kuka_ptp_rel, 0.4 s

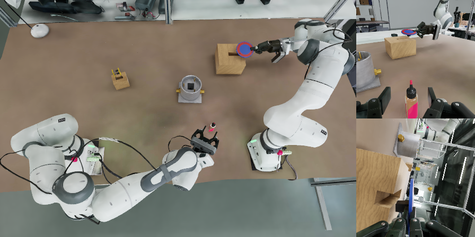R joints -30 58 5 -82 61 73 115, 589 -520 145, -12 99 -2, -23 -1 97, 6. L joints 24 -73 -114 -106 31 155 -118, 58 -205 145, 82 -50 -27, -52 -85 0, 62. Camera -260 -12 1160, 36 -2 -93, -4 -100 1

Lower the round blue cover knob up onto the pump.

R: PTP_REL {A1 0.04, A2 -6.89, A3 1.75, A4 -9.75, A5 1.13, A6 3.46, A7 -18.01}
R: GRIP(0.0)
L: GRIP(61.6)
